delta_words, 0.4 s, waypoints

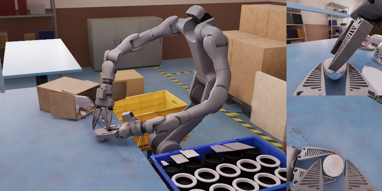R -232 783 1637, -13 87 -48, -97 -1 25, 71. L -225 815 1636, -93 26 26, 26 -1 96, 71. Camera 857, 0 34 94, 100 0 0

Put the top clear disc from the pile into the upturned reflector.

R right 1 up 7 near 1 tipaway 0 open 1 L right 0 tipaway 0 close 5
